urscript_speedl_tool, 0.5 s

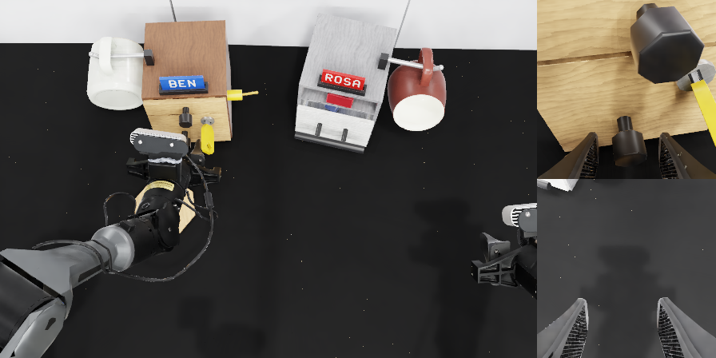R 305 697 219, -8 76 65, 99 0 12, 44. L -141 837 426, 9 49 87, 99 1 -11, 40. Camera 884, 0 92 40, 100 0 0

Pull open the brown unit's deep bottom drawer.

speedl(in_tool([0.000, 0.000, 0.000, 0.00, 0.00, 0.00]), a=5) # right
rq_move(143) # right
speedl(in_tool([-0.001, 0.000, 0.000, -0.01, -0.01, 0.00]), a=5) # left
rq_move(255) # left
